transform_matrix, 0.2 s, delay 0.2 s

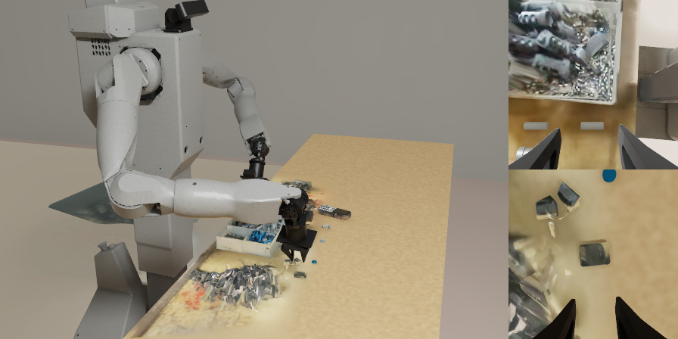R 601 -275 82, -1 32 -95, 100 -2 -1, 32. L 308 123 54, 5 -53 -85, -100 -9 0, 46. Camera 973 -1651 874, -33 88 -34, 94 35 0
right matrix: 0.020 1.000 -0.009 0.601 0.949 -0.016 0.315 -0.275 0.315 -0.015 -0.949 0.082; gripper: 0.032
left matrix: 0.079 -0.996 0.050 0.308 -0.842 -0.094 -0.531 0.123 0.533 0.000 -0.846 0.054; gripper: 0.046

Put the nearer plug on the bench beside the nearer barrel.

right matrix: 0.020 1.000 -0.010 0.601 0.949 -0.016 0.315 -0.275 0.315 -0.016 -0.949 0.082; gripper: 0.033
left matrix: 0.076 -0.996 0.048 0.306 -0.842 -0.090 -0.532 0.124 0.534 0.000 -0.845 0.042; gripper: 0.045
